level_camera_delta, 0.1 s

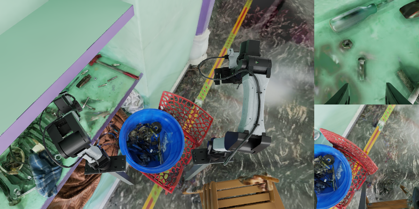R 302 641 490, -4 88 48, 100 2 6, 98. L -505 883 483, -42 66 62, 84 1 55, 38. Camera 946, -1 87 49, 100 1 0

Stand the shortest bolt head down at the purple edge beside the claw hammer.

L496509501500502499495
